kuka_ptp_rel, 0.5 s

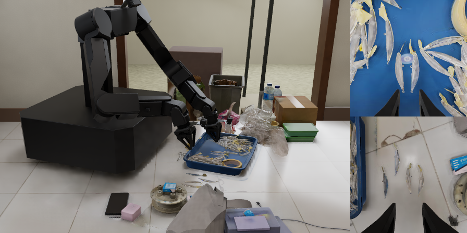R joints -23 27 50 -88 -40 -41 62, 439 -189 177, 35 1 -94, 1 -100 -1, 30. L joints 32 -14 -61 58 52 34 -48, 475 128 84, 29 -1 -96, -4 -100 -1, 22. Camera 904 -1666 876, -32 88 -34, 94 34 0

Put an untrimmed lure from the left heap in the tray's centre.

R: GRIP(30.5)
L: PTP_REL {A1 -2.38, A2 -9.69, A3 0.33, A4 25.40, A5 -4.16, A6 14.14, A7 -8.66}
L: GRIP(22.8)
